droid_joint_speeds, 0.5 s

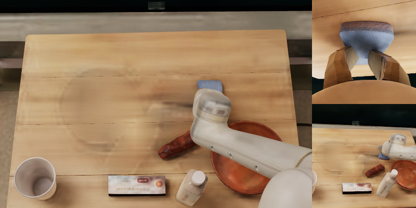R joints -12 61 47 80 -91 44 -94, 729 -166 23, 59 -9 -80, 17 98 1, 64. Camera 145 -1 1326, 39 -1 -92, -2 -100 0

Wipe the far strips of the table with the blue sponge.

[-0.14, 0.05, -0.30, -0.24, 0.30, -0.21, -0.25, 0.59]
